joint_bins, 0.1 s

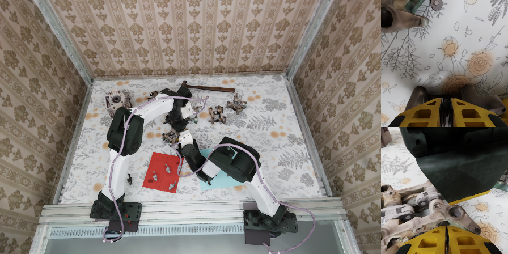R joints 57 128 49 59 27 10, 335 72 32, 83 45 -31, 48 -88 -1, 0. L joints -29 128 102 -61 1 15, 384 87 45, 3 -5 -100, -69 -72 1, 6. Camera -152 -30 946, 52 6 -85, 7 -100 -3

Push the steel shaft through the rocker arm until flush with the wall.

128 128 129 127 128 128 0 128 128 128 128 128 128 0
